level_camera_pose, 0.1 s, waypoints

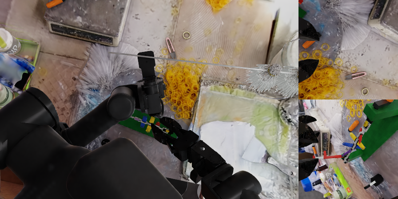R 31 1002 77, -64 54 55, -76 -32 -57, 31. L 2 1052 232, -2 92 39, 99 -4 15, 39. Camera 1229, 0 99 16, 100 0 0
R508751269436554555424468443031 L501763308498592539599496515039

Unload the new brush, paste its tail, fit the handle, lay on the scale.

R503757270443555561420444477033 L501763308497592539599497517040
